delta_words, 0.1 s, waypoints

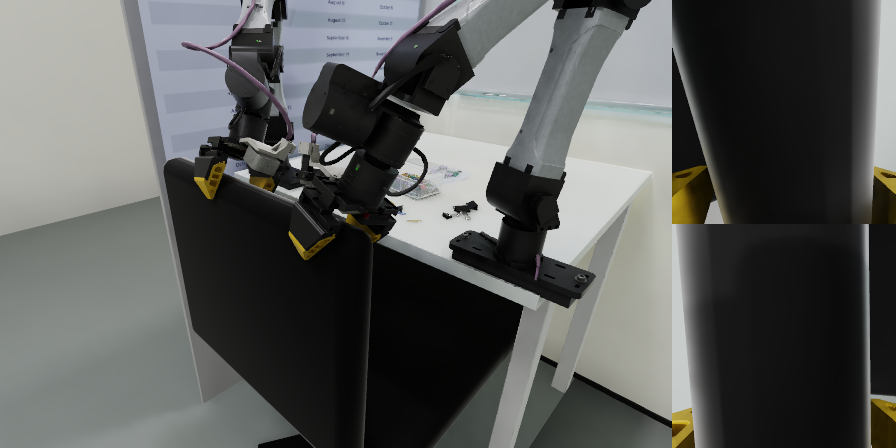R -11 248 449, -45 89 4, 68 31 66, 69. L -171 239 609, -22 87 -45, -69 -46 -56, 74. Camera 330, 0 43 90, 100 0 0

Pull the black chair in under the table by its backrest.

R right 18 up 1 away 43 tipaway 2 cw 10 tipright 1 close 38 L right 22 up 4 away 30 tipaway 1 cw 5 tipright 5 close 10
